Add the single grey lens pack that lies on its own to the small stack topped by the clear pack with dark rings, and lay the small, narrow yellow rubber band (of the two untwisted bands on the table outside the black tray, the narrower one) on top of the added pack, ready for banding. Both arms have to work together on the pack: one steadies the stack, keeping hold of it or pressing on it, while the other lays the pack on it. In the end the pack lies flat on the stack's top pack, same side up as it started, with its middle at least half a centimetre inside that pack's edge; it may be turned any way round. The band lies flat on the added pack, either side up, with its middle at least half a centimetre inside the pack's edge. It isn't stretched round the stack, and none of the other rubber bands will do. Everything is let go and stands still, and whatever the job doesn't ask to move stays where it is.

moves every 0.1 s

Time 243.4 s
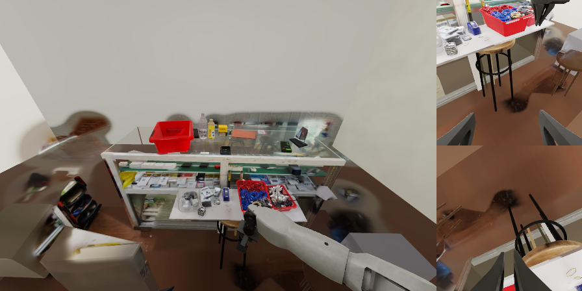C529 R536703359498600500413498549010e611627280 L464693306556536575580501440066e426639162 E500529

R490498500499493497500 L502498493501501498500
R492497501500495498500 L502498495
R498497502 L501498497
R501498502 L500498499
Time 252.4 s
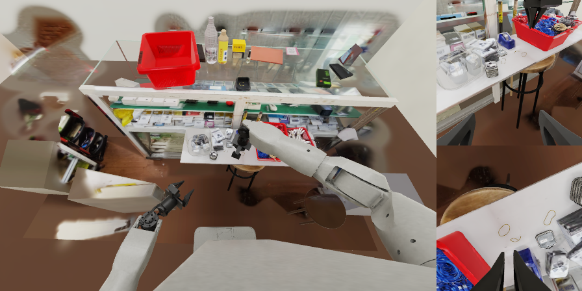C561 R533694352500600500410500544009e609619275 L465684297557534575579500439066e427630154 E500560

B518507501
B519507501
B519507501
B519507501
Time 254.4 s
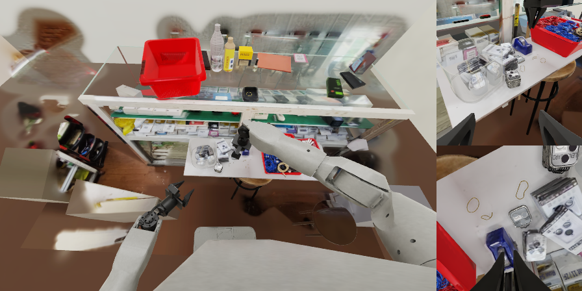C560 R532694355500600500410500543009e607619279 L464684300557534575580500440066e426629157 E500560

B519507501
B514506500
B509504500
B505503500
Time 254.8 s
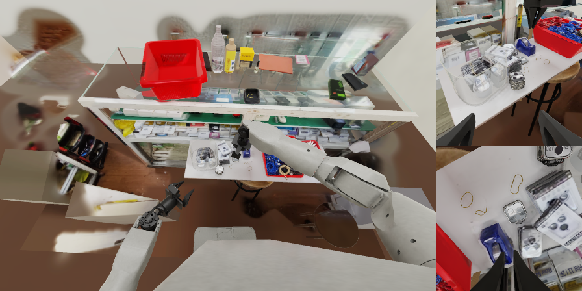C560 R532692354500600500410500544009e608617278 L464682300557534575580500440066e426628156 E500560

hold
hold
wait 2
R499514502
R498528504
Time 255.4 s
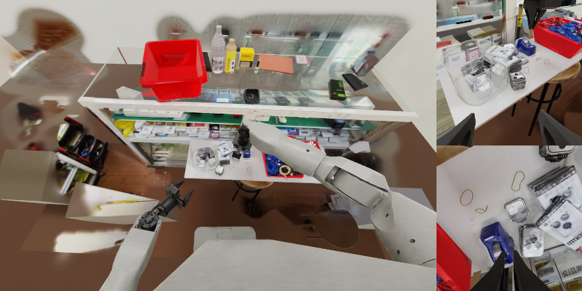C560 R534695356501600501410501544009e607617278 L464682300557534575580500440066e426628156 E500560

R497535503
R492535500
R492534499
R493530499
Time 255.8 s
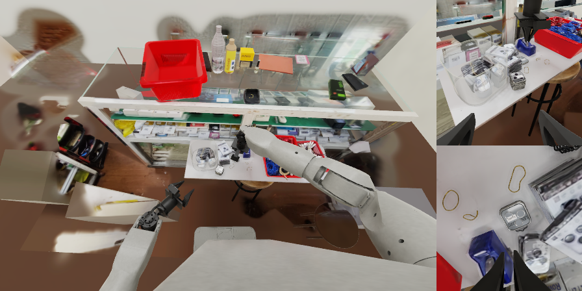C560 R533709358501600501410501544009e600620278 L464682300557534575580500440066e426628156 E500560

R496520498
R497516498
R497515498
R497514498
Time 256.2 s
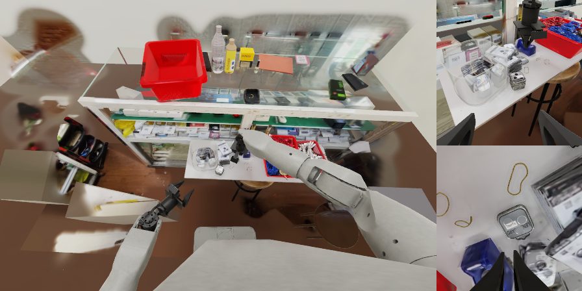C560 R533715358501600501410501544009e596622278 L464682300557534575580500440066e426628156 E500560

R496512496
R497510497
R498508498
R498508498
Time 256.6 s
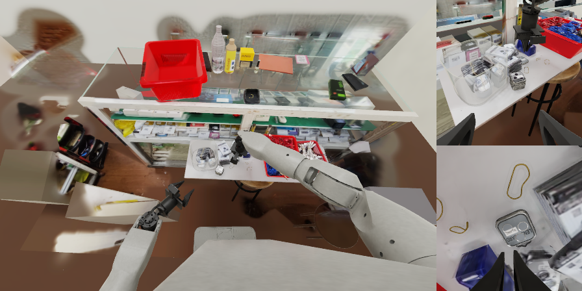C560 R533719358501600501410501544009e594622278 L464682300557534575580500440066e426628156 E500560

R497508497
R497508496
R496505496
R497502497
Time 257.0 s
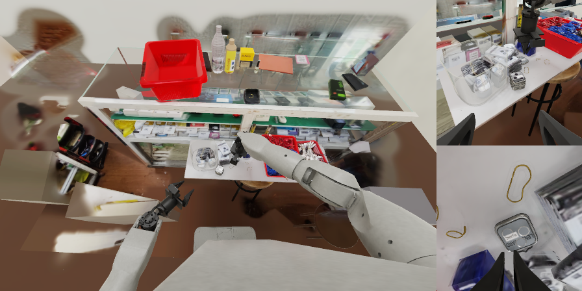C560 R533721358501600500410501544009e593623278 L464682300557534575580500440066e426628156 E500560

R498501498
R498500498
R498500498
hold
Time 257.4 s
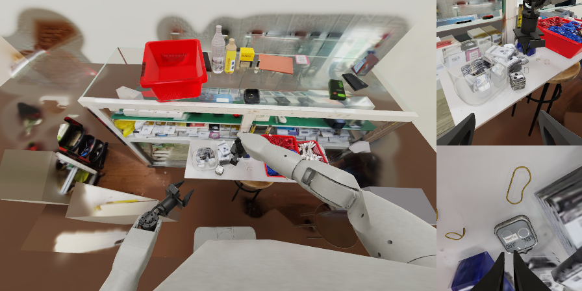C560 R532722358501600500410501544009e593623278 L464682300557534575580500440066e426628156 E500560

hold
hold
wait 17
R500501500
R499505499
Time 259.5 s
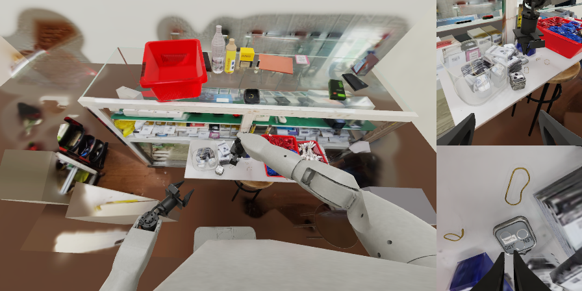C560 R532722358501600501410500544009e592623278 L464682300557534575580500440066e426628156 E500560

R499504498
R498504498
R498505498
R498504499
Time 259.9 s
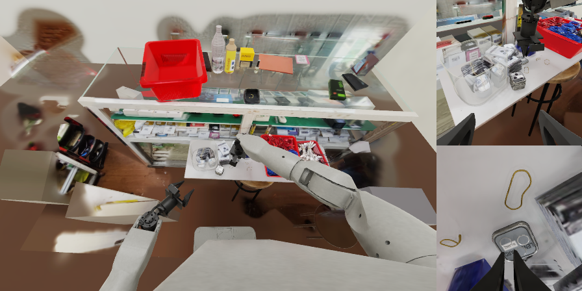C560 R532725357501600500410500544009e591624278 L464682300557534575580500440066e426628156 E500560

R498504498
R498505499
R498503499
R498503499
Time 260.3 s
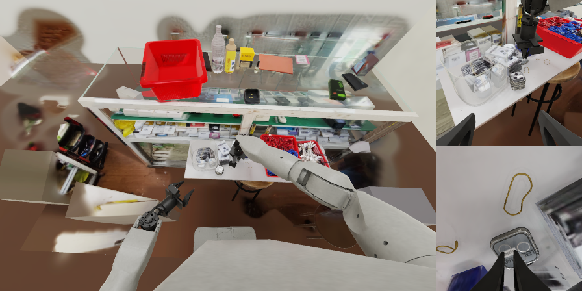C560 R531727357501600500410501544009e589624278 L464682300557534575580500440066e426628156 E500560

R499504500
R500505500
R500505499
R499505499
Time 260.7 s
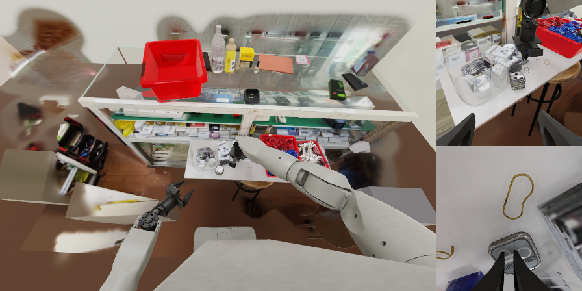C560 R531729357501600500410501544009e588625278 L464682300557534575580500440066e426628156 E500560

R499505500
R500500500
R500500500
hold
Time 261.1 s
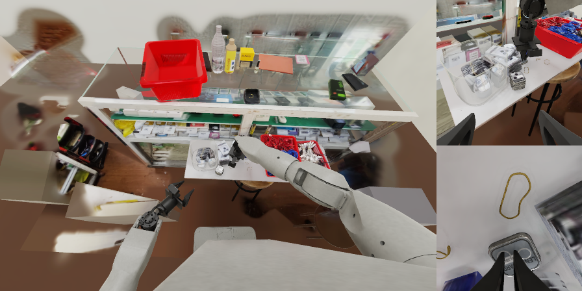C560 R531729357501600501410501543009e587625278 L464682300557534575580500440066e426628156 E500560

hold
R501501499
R502502499
R503503498
R504502497
R505502495
R505502494
R506503493
R507504493
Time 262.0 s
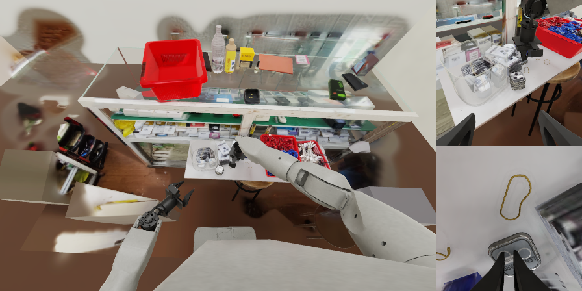C560 R531729357499600501410499543009e588625277 L464682300557534575580500440066e426628156 E500560

R511505490
R514505487
R516505484
R517506483
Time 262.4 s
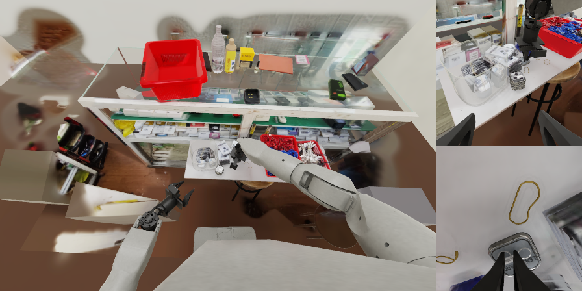C560 R532729354498600502410497543009e592625276 L464682300557534575580500440066e426628156 E500560

R514507481
R512507479498500497500
R510507476498500497500
R508507475
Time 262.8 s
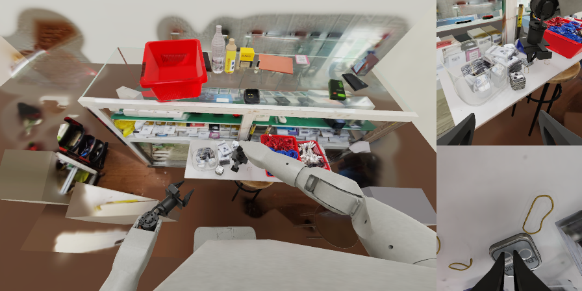C560 R534729350498600503410497543009e596626273 L464682300557534575580500440066e426628156 E500560

R508507475
R508507475
R507507476
R507506478
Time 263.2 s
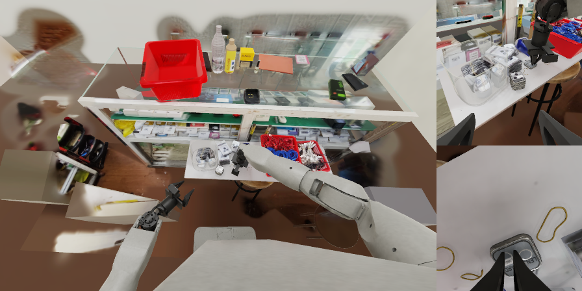C560 R534729345498600503410497543009e600627270 L464682300557534575580500440066e426628156 E500560

R507505480
R507505484
R507505485
R507504485
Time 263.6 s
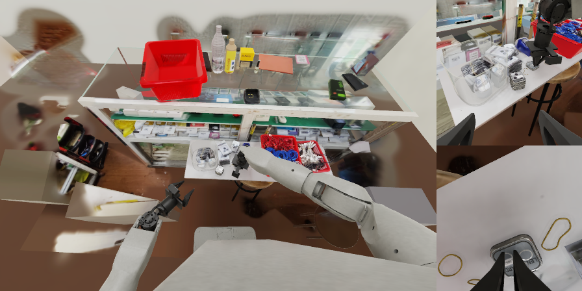C560 R534729342499600503410498543009e602627268 L464682300557534575580500440066e426628156 E500560

R507505483
R506505484
R506505488
R506505490
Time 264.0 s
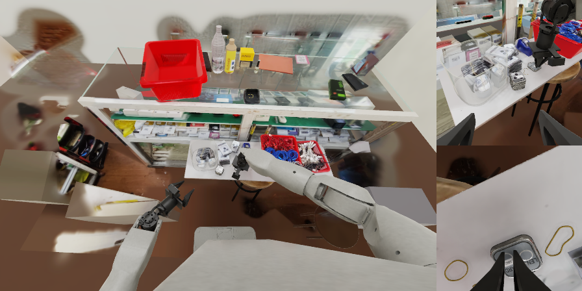C560 R535729340499600503410498543009e603628267 L464682300557534575580500440066e426628156 E500560

R506505491
R505505491
R500500500500500500500
hold
R501501498
R503501498
R503501498
R503501498
R502501498
R503501498
R503501498
R503501498
R503501498
R503501498
R503501498
R503501498
R503501498
R503501498
R503501498
R502501498
R502501498
R503501498
R504501498
R503501498
R503501498
R503501498
R503501498
R503501498
R504501495
R505502492
R505502491
R506503490
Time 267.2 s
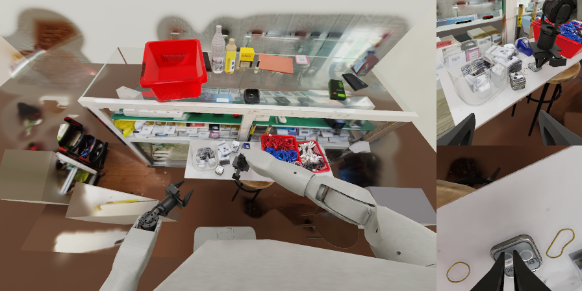C560 R535729339498600503410497543009e604628266 L464682300557534575580500440066e426628156 E500560

R507504490
R507504490
R506504491
R506504492
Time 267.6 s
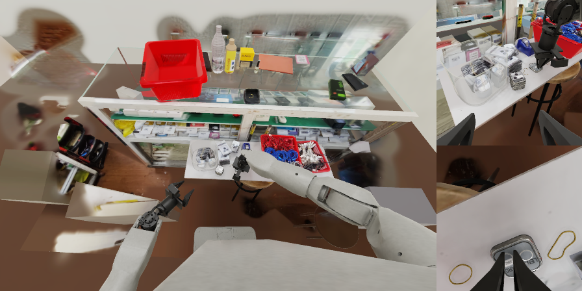C560 R535729338497600504410496543009e605628266 L464682300557534575580500440066e426628156 E500560

R505504493
R505504493
R500500500500500500500
hold
R501501498
R503501498
R503501498
R502501498
R502500499
R502500499
R503501499
R503501499
R503501498
R503500499
R503500499
R501493499497495499500
R501486501495491500500
R500487504495490500510
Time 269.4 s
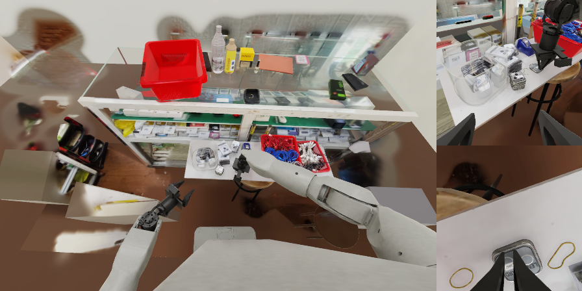C560 R535729335497600498406498535011e605627266 L464682300557534575580500440066e426628156 E500560

R501489510496490500510
R500490512496491500523
R499491511496491500518
R494491509495487500524
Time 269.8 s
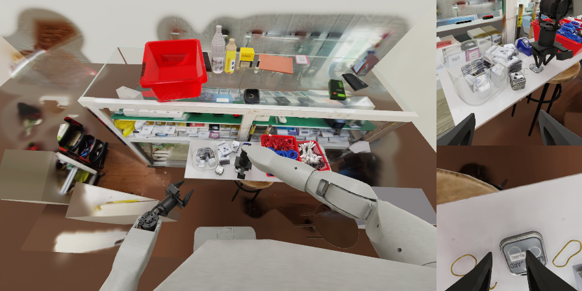C560 R537728337499599490402501521039e604625271 L464682300557534575580500440066e426628156 E500560

R493492509493484501516
R493491512493484501523
R495489514493484501516
R495490512497491501508e490487519
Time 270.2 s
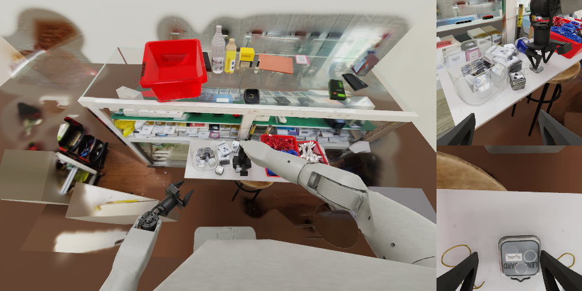C560 R536728338502598478400502499065e598623276 L464682300557534575580500440066e426628156 E500560

R495492510e496490512
R496492508
R498492507
R498494504
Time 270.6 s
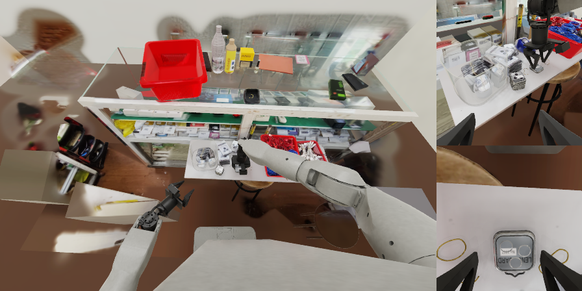C560 R535727339502598478400501498065e597621279 L464682300557534575580500440066e426628156 E500560

R499495504
R499495504
R499496503
R500497502
R500498501
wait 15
R498501500500499500495
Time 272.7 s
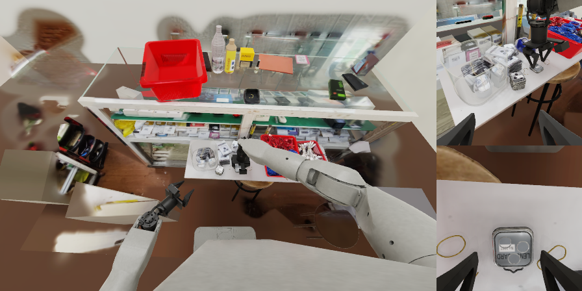C560 R535726339502598479400501498064e597621279 L464682300557534575580500440066e426628156 E500560

R497504500500497500495
R497503500
R496503499e496491510
R496505499e497489511
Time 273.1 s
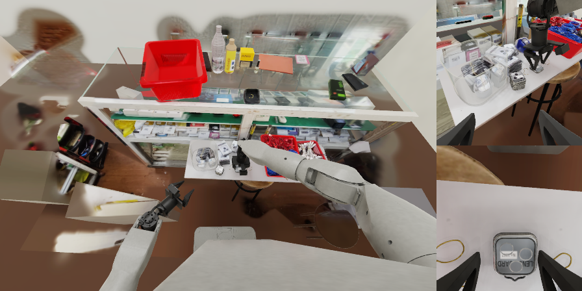C560 R535729338502598478400501495060e596620280 L464682300557534575580500440066e426628156 E500560

R497502504
R498501506
R498504502
R498506499e494496505
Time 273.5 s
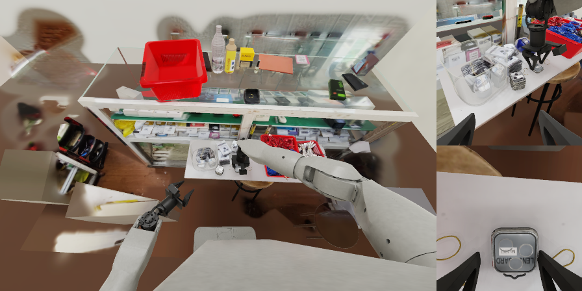C560 R535730340502598479400501496060e595619282 L464682300557534575580500440066e426628156 E500560

R497507498e494496505
R497505500
R500500500500500500500
R500500500500500500500
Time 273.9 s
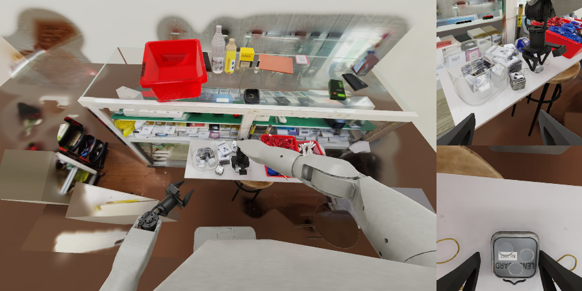C560 R535731340503597478400502494060e593618284 L464682300557534575580500440066e426628156 E500560

R500500499
R500500498
R500500498
R499499498
R499498498
R499498497500500500495
R499499497500500500495
R501500498500500500492
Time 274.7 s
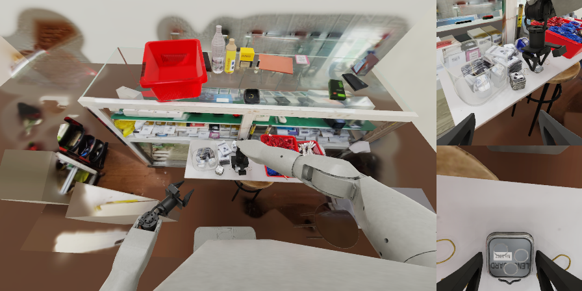C560 R534731339502598478400501494054e594618284 L464682300557534575580500440066e426628156 E500560

R502500498500500500492
R501500498500500500492
R501500498499500500492
R500500499499500500492
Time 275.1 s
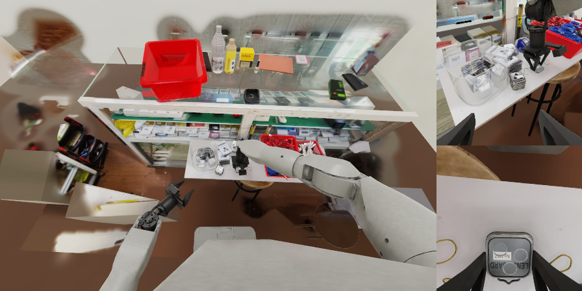C560 R534730339502598478400501494046e594618284 L464682300557534575580500440066e426628156 E500560

R499499499500500500492
R500499499500500500495
R500499500500500500506
R500484500
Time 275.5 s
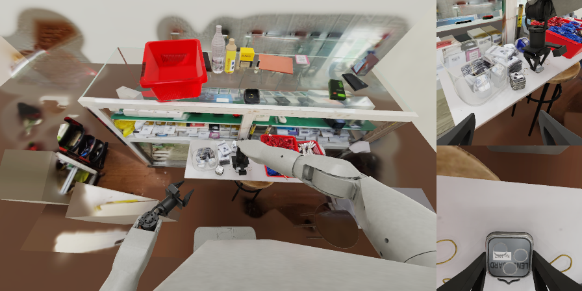C560 R534730339503597478400501494046e595617284 L464682300557534575580500440066e426628156 E500560

R500469500
R501460501
R504472508
R501477506501508500500
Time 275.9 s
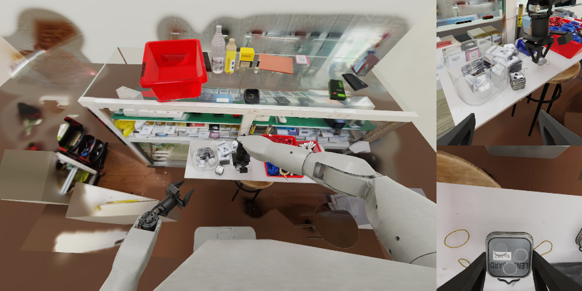C560 R534719339502597478400501496046e602614284 L464682300557534575580500440066e426628156 E500560

R498477500501514499500
R491481495500517501500e513493499
R493489495500518501500e509497497
R496494497500518499500
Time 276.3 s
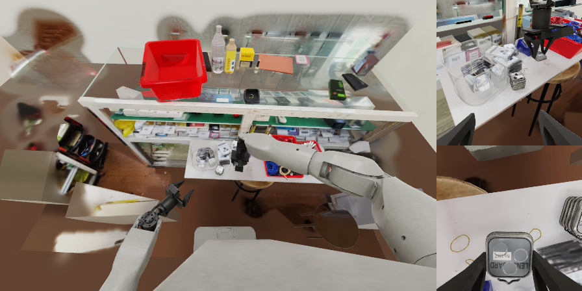C560 R531713339496598479402501521046e605613284 L464682300557534575580500440066e426628156 E500560

R497495497500518499500
R493497494500518500500
R492499492499518500500
R494499492499518500500
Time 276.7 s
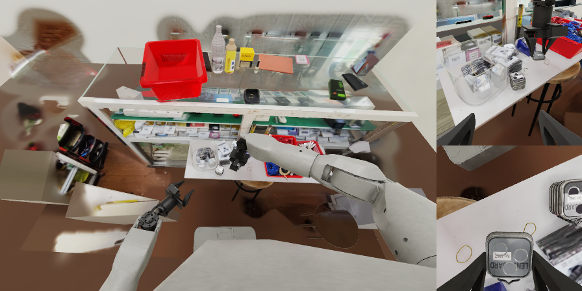C560 R528711338491598481411501546046e607615281 L464682300557534575580500440066e426628156 E500560

R495499493500519500500
R494499493500519500500
R494500494499518500500
R493500493499518500500
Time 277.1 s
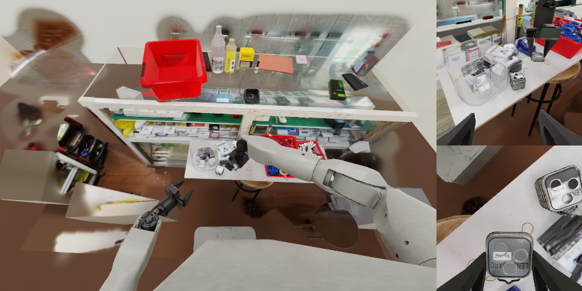C560 R526711337487598484427502568046e608618277 L464682300557534575580500440066e426628156 E500560

R493499494500519500500
R493499493500518501500
R493500493500518501500
R494500493499519500500
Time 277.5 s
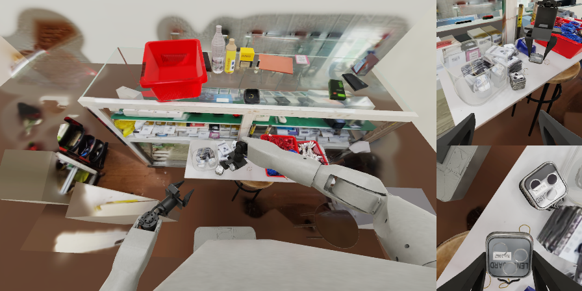C560 R523711336483598489448501585046e609621273 L464682300557534575580500440066e426628156 E500560

R493499493499519500500
R492499494500518501500 L513503506501497500500
R492499494500518501500 L526507512503493499500
R495500494499510500500 L523506509502495499500
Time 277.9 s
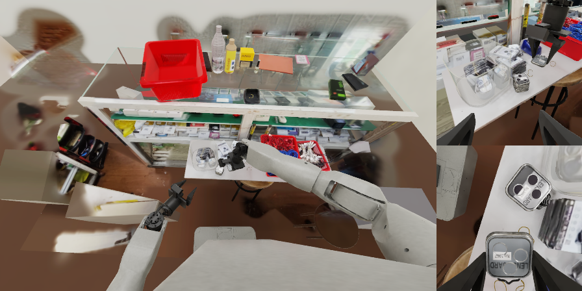C560 R521710335481598493471501596046e609624269 L469685301553533578583500444066e431630157 E500560

R495501493499510500500 L525503511503495498500
R493498496500516500500e495511485 L523506515504492499500
R494498496500511501500e496509486 L516505512503494500500
R491502490499510501500 L526504510502496498500
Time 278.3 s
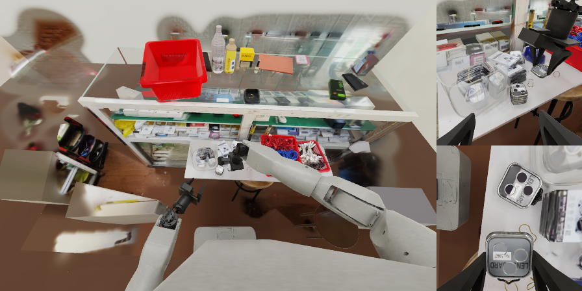C560 R520710334480598497488501599046e608627264 L478687306547528584587499451066e442634159 E500560

R491501492500515500500 L527505513504493499500
R492498495500511500500 L516506511502494500500
R491498493499510501500 L522506511502495499500
R492498495500515501500 L527506514504494499500
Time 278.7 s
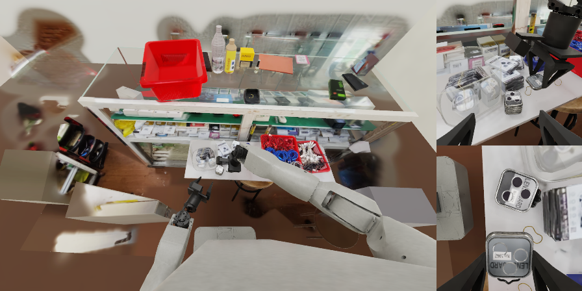C560 R519710334480598501506500600046e606631260 L486690310540525588591500459066e451637161 E500560

R493499496500511501500 L518506511503495499500
R491501490499510501500 L518512510502496499500
R490499493499515500500e482516476 L517520512502496500500
R490498494500517500500e461530454 L510532510500497501500
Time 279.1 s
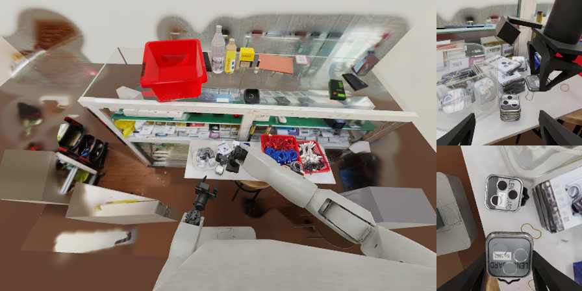C560 R518709335482598507525498597046e601636253 L493698313534522591594499465066e459640166 E500560

R486501488499514501500 L507525509
R485504483497513502500e433533437 L503519508
R487505482497510502500e444524449 L501511505
R488505484497510502500e451517458 L501509503
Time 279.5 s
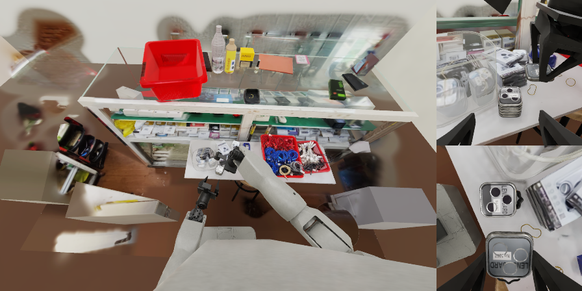C560 R516709334483598510538497592046e585645238 L494705316534522591594499465066e461642171 E500560

R488503486498508502500e459511467 L501509503
R488501489499506502500 L501511503
R490498494499504502500 L501508503
R495497498499504501500e477502487 L501505503
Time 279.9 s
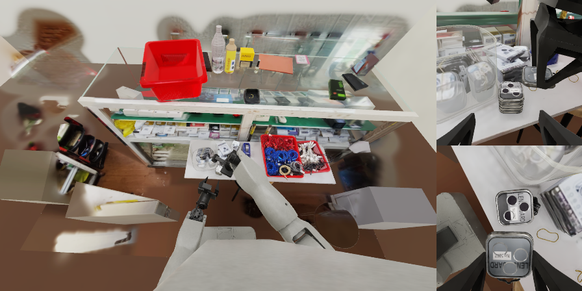C560 R513710330482598509545500589046e574648229 L494709316534522592594500466066e462643173 E500560

R500497501500505500500e475501486 L501506503e495501507
R495498498500504501500 L501507502e495501507
R488500491499502502500 L502506502
R495500495e477500487 L499503502
